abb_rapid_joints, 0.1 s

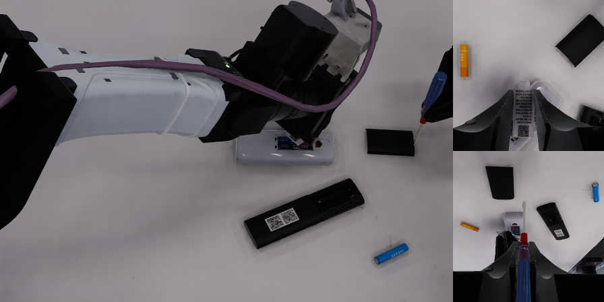R joints 0 94 76 -73 -9 92, 286 -247 128, -1 15 -99, -100 4 2, 13. L joints -54 119 80 1 -3 -3, 337 -121 57, 52 -58 -62, -75 -67 0, 24. Camera -124 7 696, 53 -1 -85, -2 -100 0
T_ROB_R: MoveAbsJ [-0.2,93.6,75.6,-72.8,-8.9,92.4], vmax, fine, tool0;
T_ROB_R: g_MoveTo 13.2;
T_ROB_L: MoveAbsJ [-53.5,119.1,79.6,1.2,-3.5,-3.0], vmax, fine, tool0;
T_ROB_L: g_MoveTo 23.9;

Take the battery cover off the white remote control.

T_ROB_R: g_MoveTo 0.0;
T_ROB_L: MoveAbsJ [-53.5,119.3,80.0,1.2,-3.4,-3.3], vmax, fine, tool0;
T_ROB_L: g_MoveTo 17.2;
